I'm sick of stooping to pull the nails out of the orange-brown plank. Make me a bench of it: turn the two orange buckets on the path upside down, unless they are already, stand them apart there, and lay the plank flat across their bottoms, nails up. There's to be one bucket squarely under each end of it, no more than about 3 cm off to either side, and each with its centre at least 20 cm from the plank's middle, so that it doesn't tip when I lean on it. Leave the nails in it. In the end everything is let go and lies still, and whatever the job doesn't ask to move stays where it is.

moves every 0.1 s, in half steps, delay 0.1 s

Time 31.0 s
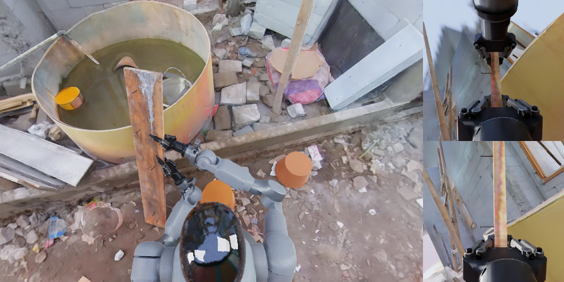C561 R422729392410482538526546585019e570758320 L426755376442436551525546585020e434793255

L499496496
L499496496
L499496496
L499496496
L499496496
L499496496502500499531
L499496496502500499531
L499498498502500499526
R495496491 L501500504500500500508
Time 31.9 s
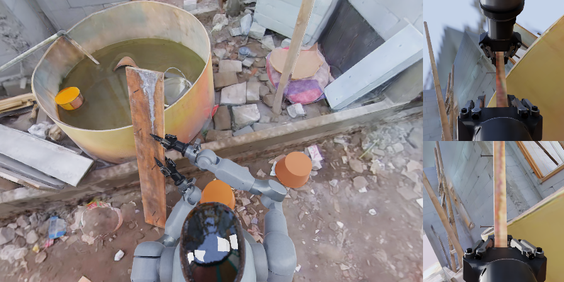C561 R423731394410483540528547584019e570758320 L426754374442436550525544586049e434793255

R492492488 L502502506
R494494487 L504504505
R495494489 L504504505
R495494491 L503504503
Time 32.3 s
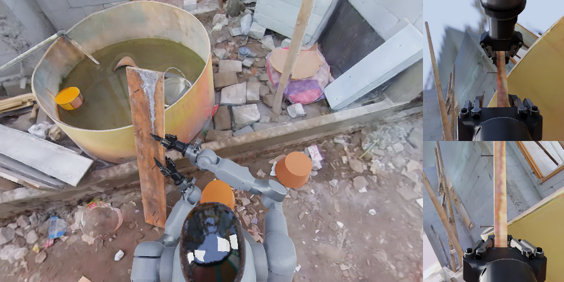C561 R423730393410482539528546584019e570758320 L426754375442436550525544586050e434793255

R496496495 L512502499498502499500
R497498497 L524504495496504499500
R497498497 L545504483491506498500
L558504477489508499500
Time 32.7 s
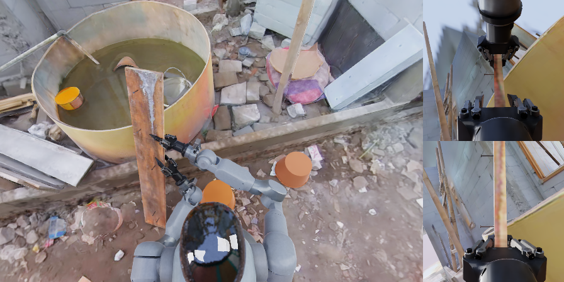C561 R423730393410482539527546584019e571758320 L430755374443437553526547584050e434792252

R508502498501502502490e514490504 L554488457484516496500
R516502497499506502490e521492500 L539472443478520496500
R534508496498510501490 L508448421474522495500e433468372
R546510493498512501490 L486428410471526494500e413448361
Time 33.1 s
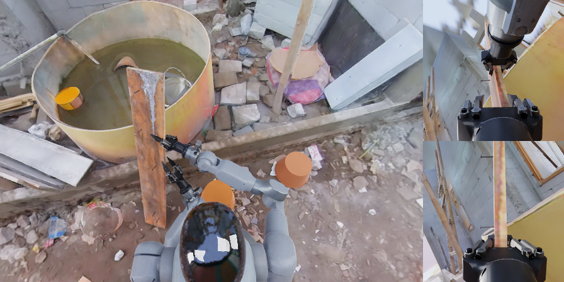C561 R425730392412481543530547583019e574758319 L438752365450449570537560571050e426788236

R564512490496516501490 L445426420475522493500
R576514490496520501490 L421428438479520494500
R590518488494524502490 L395438462484516496500e406404400
R600518487494526502490 L382446474487514498500e424394404
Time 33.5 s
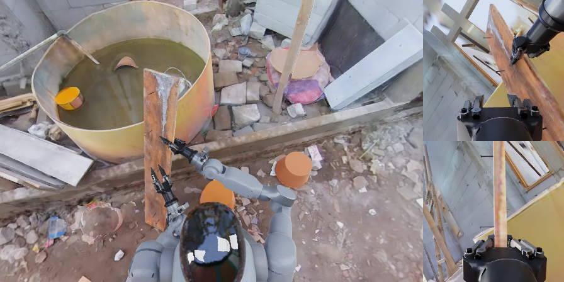C561 R439734391419482555541550576019e583762312 L424741353460465585550569552050e407773214

R605520488495526504490e561534430 L377454480487510500500
R607518489497524505490e555534425 L389456483488510501500
R609516495497526505490 L421464488492506502500
R612516498495526504490 L447474491497504503500e491448463
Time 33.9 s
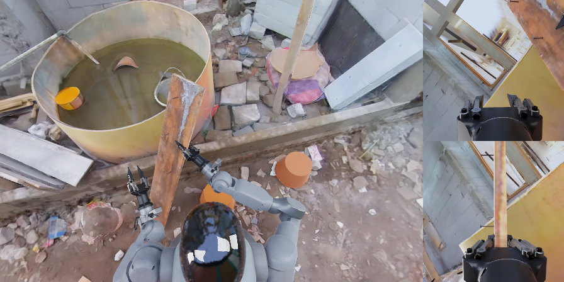C561 R459740388430483569552555566019e594768299 L402734350465473590553573543050e396754200

R612512496497524505490 L476488497
R612508496500524506490e549510427 L489496497
R613510496500524506490e544510422
R614510498498524507490
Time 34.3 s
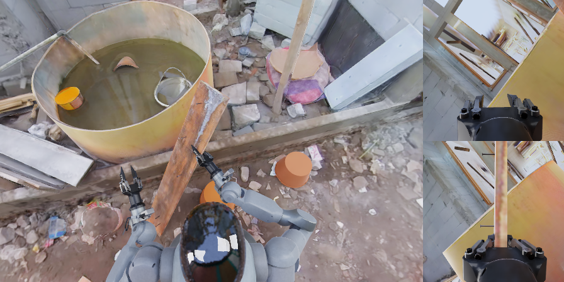C561 R479748385441485580559560554020e604769285 L399733350466473590554573542050e395750196

R613510494498524509490
R610510491500524508490
R608516485500522506490
R608516485500522506490e536488423
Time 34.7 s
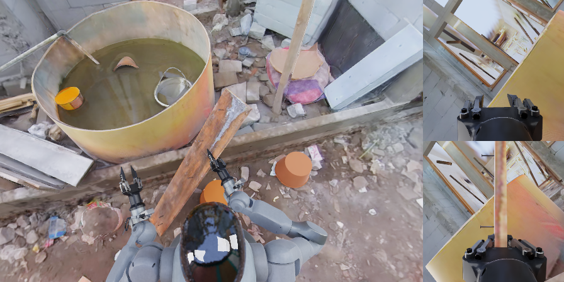C561 R499755382455487588563566542019e612768271 L399733350466473590554573542050e395750196

R606518484500522506490e528492419
R603518482502520508490
R603520480502520508490
R600526479500520508490e516486420
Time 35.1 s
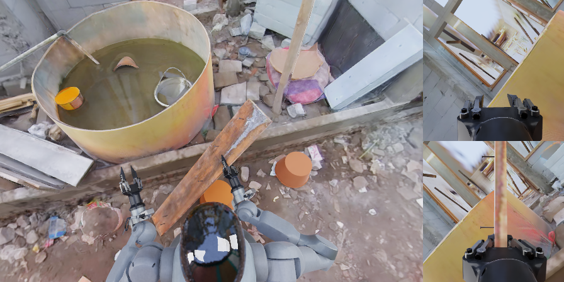C561 R518763377468488594563571531019e617766255 L399733350466473590554573542050e395750196

R595532474500518508490e505494409
R595532474501518510490
R595536474501518510490
R590540472500518508490e493490421
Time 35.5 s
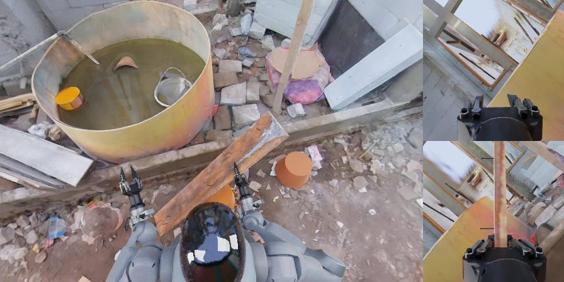C561 R534773370480489597560577521019e619764240 L399733350466473590554573542050e395750196

R579538472500516506490e479500414
R575534478500514506490
R562522484502512506490
R552514487503510503490e473504445
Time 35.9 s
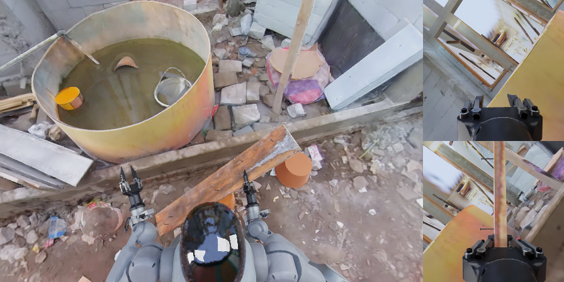C561 R547784363488492599557581514019e617763227 L399733350466473590554573542050e395750196

R540504493504508501490e464514442
R535500498504508501490
R522488504506504498490
R514484506506502498490e491504490
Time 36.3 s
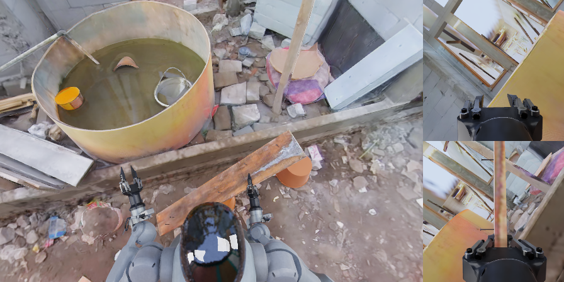C561 R551787361492492599556582511019e613763220 L399733350466473590554573542050e395750196

R510482507506502498490e491504492
R509482508505502496490
R508482506505500496490
R508482506
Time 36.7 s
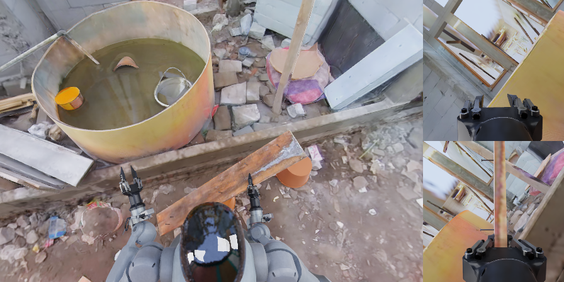C561 R552787361492492599556582511019e612764219 L399733350466473590554573542050e395750196

R506484507
R504492505
R503494503
R502496501
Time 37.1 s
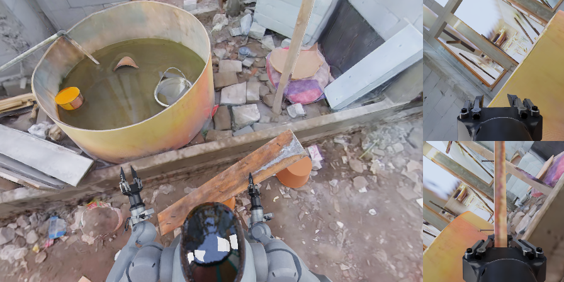C561 R552785362492490599556582513019e612764220 L399733350466473590554573542050e395750196

hold
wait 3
R501504504
R504510507501500502490
R511526516499498504490e462524478
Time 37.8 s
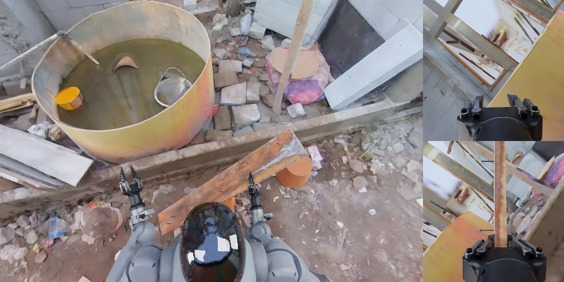C561 R552784363492489599556581514019e611765219 L399733350466473590554573542050e395750196

R517540522498496507490e450532473
R525554528496498509490
R527562534495496510490
R523560535496494509490e470530511
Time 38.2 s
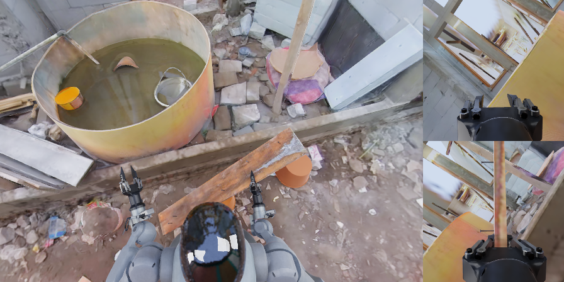C561 R556792369489488599551584516019e605770218 L399733350466473590554573542050e395750196

R522562533496494509490e465532510
R529572527493498512490
R532578524492498517490
R534586515490500522490
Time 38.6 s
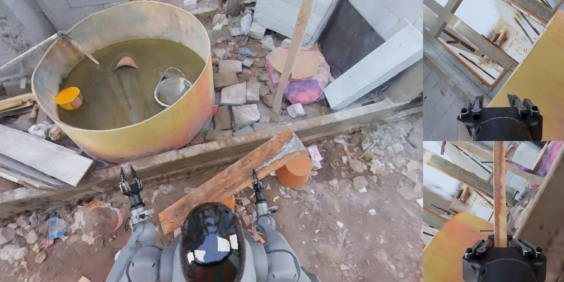C561 R561802374486488598544588517019e600775221 L399733350466473590554573542050e395750196

R540598507486504525490
R541608498485506527490
R536612496488506529490
R533614492486506529490e452530508
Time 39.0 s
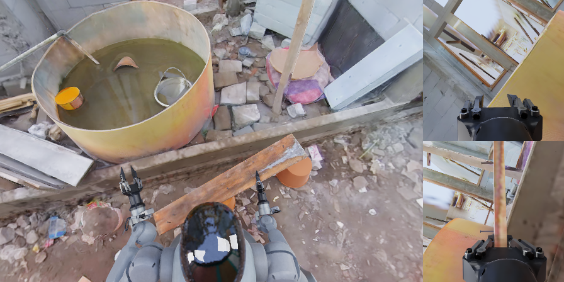C561 R568818376490491599527596511019e595779224 L399733350466473590554573542050e395750196

R530614489486506529490e452528508
R537598491488504524490
R543586496489504520490
R558558506491504513490
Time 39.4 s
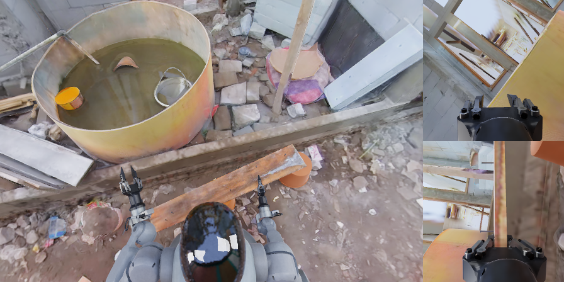C561 R573835375493496600511599505019e589783227 L399733350466473590554573542050e395750196

R571542515494504508490
R583524521495504506490
R588518522497504503490
R587518520
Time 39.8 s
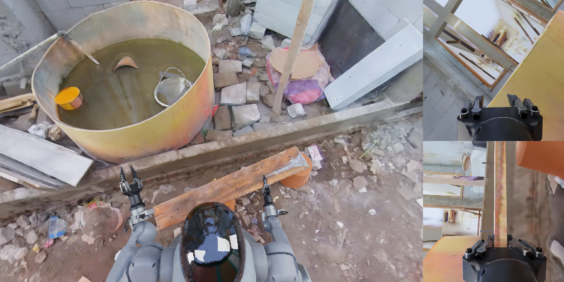C561 R586839379494498600507600503019e591784233 L399733350466473590554573542050e395750196

R583518521497502503490
R586518523495502504490
R588514522e510500535
R586512523497502505490e507502538
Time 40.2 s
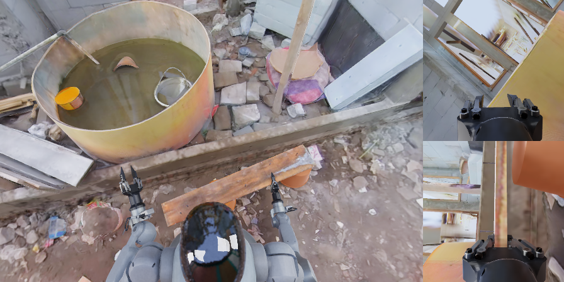C561 R599841384493499600506600501020e594784240 L399733350466473590554573542050e395750196

R587512520497504505490
R578516517497504505490
R573516516
R559522510497502505490
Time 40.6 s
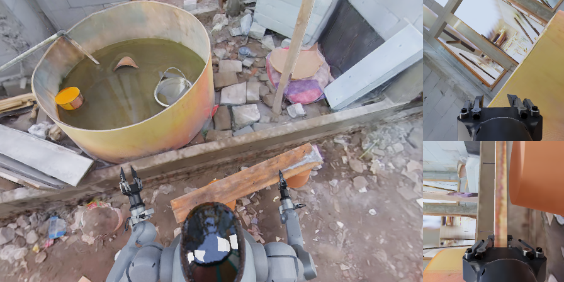C561 R613842389494499600504600501020e596783248 L399733350466473590554573542050e395750196

R543528506495502506490
R523530500496502507490
R512530497498502507490
R505524494498500507490
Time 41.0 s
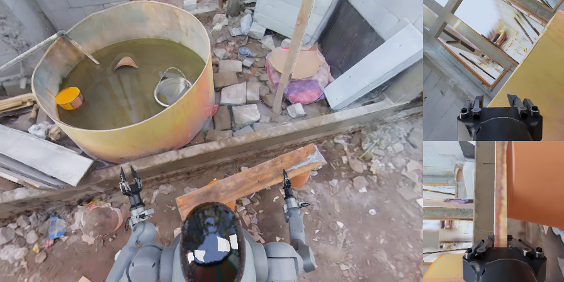C561 R618846390495500600502600500020e596783254 L399733350466473590554573542050e395750196

R503518495
R503512495
R503512495
R502512493
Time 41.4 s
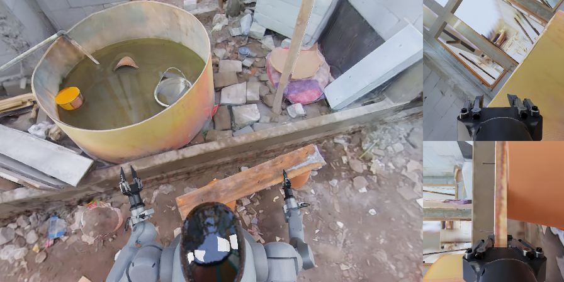C561 R618847390494500600501600500020e596784256 L399733350466473590554573542050e395750196

R502512493
R502512493
R502512493
R500512494
R501510496
R501510496
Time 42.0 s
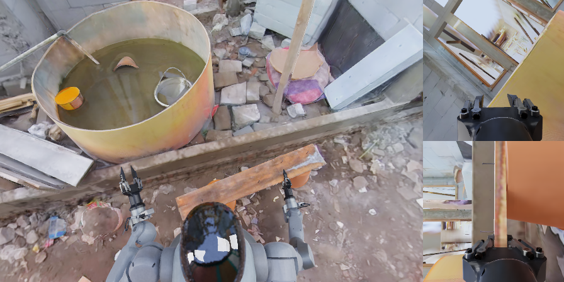C561 R618847390494500600500600500019e596784256 L399733350466473590554573542050e395750196

R501510496
R501510496498500501527
R501510496498500501527
R501510496498500499522
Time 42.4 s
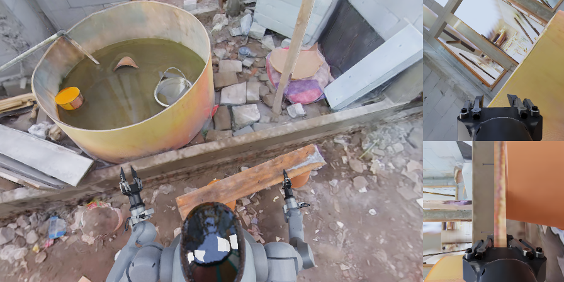C561 R619848390495500600499600500038e596784256 L399733350466473590554573542050e395750196

R495506497498500501507
R493504498
R495502497
hold
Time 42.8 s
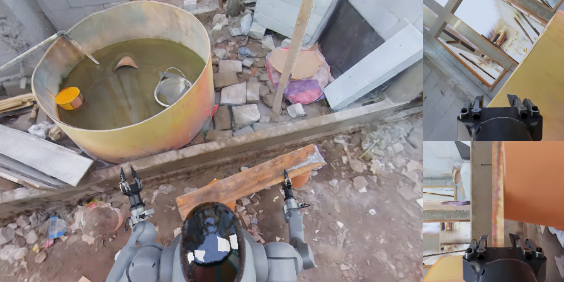C561 R618848390495501600499600499044e596784256 L399733350466473590554573542050e395750196

R503500489
R506500479
R514500456
R520496440
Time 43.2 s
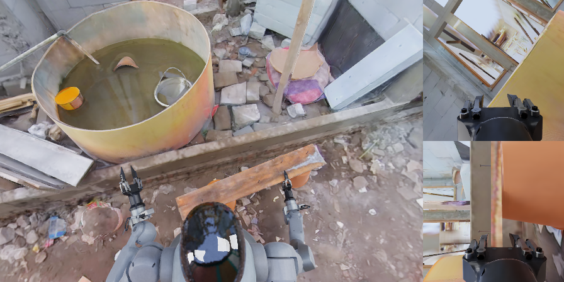C561 R619848386495501600499600499044e597783252 L399733350466473590554573542050e395750196

R524498426
R524494424
R522478427
R521462431
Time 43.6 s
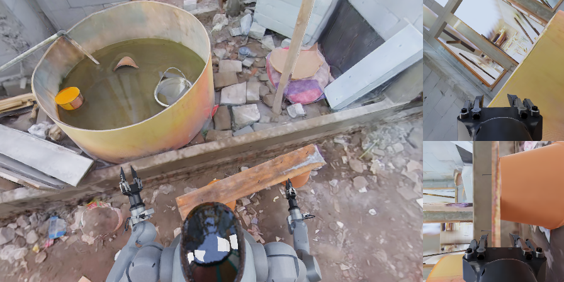C561 R624848370495501600499600499044e600780239 L399733350466473590554573542050e395750196

R519438442
R516422454
R508430471
R504446484
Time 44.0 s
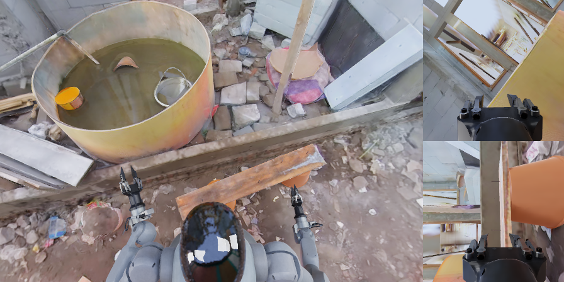C561 R627837359495501600499600499044e605773226 L399733350466473590554573542050e395750196

R500472494
R501488498
hold
hold
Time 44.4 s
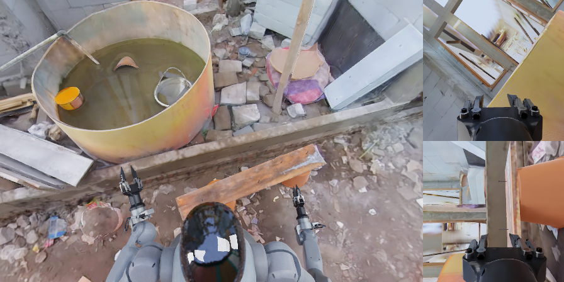C561 R627833359495501600499600499044e606770222 L399733350466473590554573542050e395750196

hold
hold
hold
hold
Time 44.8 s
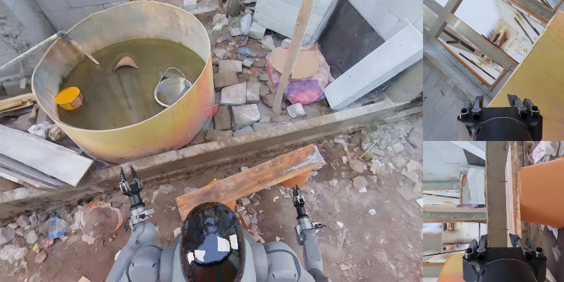C561 R627833359495501600499600499044e606770222 L399733350466473590554573542050e395750196

hold
hold
hold
hold
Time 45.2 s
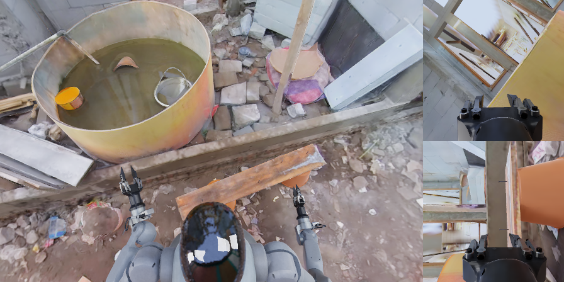C561 R627833359495501600499600499044e606770222 L399733350466473590554573542050e395750196

hold
hold
hold
hold
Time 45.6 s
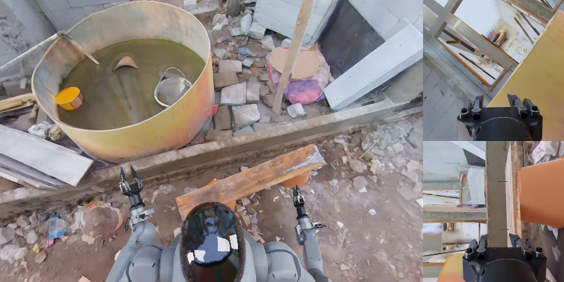C561 R627833359495501600499600499044e606770222 L399733350466473590554573542050e395750196

done
